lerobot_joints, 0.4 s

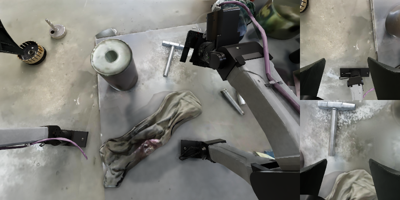R joints 15 84 69 -34 6 21, 365 -237 168, 64 7 -77, -8 -98 -15, 87. L joints 12 88 115 -91 5 10, 275 378 304, 44 0 -90, 1 -100 0, 87. Camera 71 -99 630, 23 5 -97, 8 -100 -3
{"right_j1.pos": 15.3, "right_j2.pos": 84.3, "right_j3.pos": 68.6, "right_j4.pos": -34.4, "right_j5.pos": 6.1, "right_j6.pos": 20.8, "right_grip.pos": 100, "left_j1.pos": 11.8, "left_j2.pos": 88.3, "left_j3.pos": 114.5, "left_j4.pos": -90.6, "left_j5.pos": 4.9, "left_j6.pos": 9.7, "left_grip.pos": 100}

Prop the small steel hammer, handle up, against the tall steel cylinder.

{"right_j1.pos": 19.5, "right_j2.pos": 92.9, "right_j3.pos": 70.9, "right_j4.pos": -28.1, "right_j5.pos": 12.8, "right_j6.pos": 25.0, "right_grip.pos": 91, "left_j1.pos": 11.8, "left_j2.pos": 88.3, "left_j3.pos": 114.5, "left_j4.pos": -90.6, "left_j5.pos": 4.9, "left_j6.pos": 9.7, "left_grip.pos": 100}
